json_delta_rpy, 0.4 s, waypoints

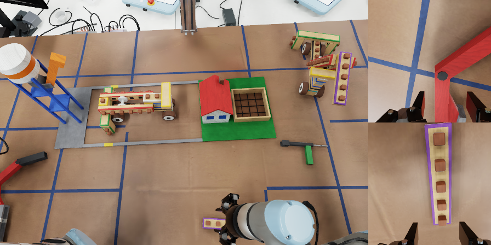R 213 -82 71, 4 34 -94, -99 13 1, 51. L 328 668 80, -23 3 -97, 21 -97 -8, 54. Camera 192 -19 828, 41 5 -91, 0 -100 -5

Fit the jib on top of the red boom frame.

{"right": {"position": {"x": -9.0, "y": -3.6, "z": -6.5}, "rotation": {"roll": -0.1, "pitch": -0.5, "yaw": 3.4}}, "left": {"position": {"x": 0.0, "y": 0.1, "z": 0.1}}}
